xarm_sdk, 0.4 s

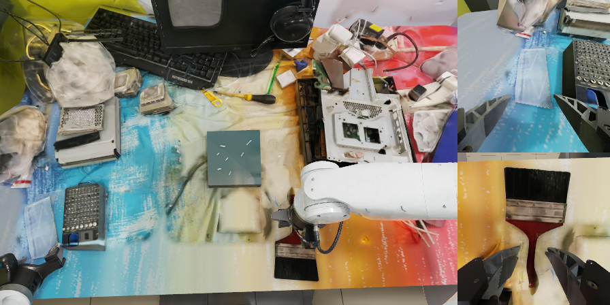R 241 -169 32, -8 0 -100, 4 100 0, 50. L 185 488 23, 60 23 -77, 36 -93 0, 79. Camera 129 10 804, 38 -1 -93, -3 -100 0
right.set_servo_cartesian([241.1, -169.1, 31.7, -179.9, -4.8, 177.5])
right.set_gripper_position(538)
left.set_servo_cartesian([184.8, 488.1, 23.2, 179.9, -40.1, 21.1])
left.set_gripper_position(850)

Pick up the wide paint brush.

right.set_servo_cartesian([238.8, -170.8, 15.9, -179.8, -5.0, 177.5])
right.set_gripper_position(88)
left.set_servo_cartesian([183.6, 488.4, 21.6, 179.9, -40.0, 21.3])
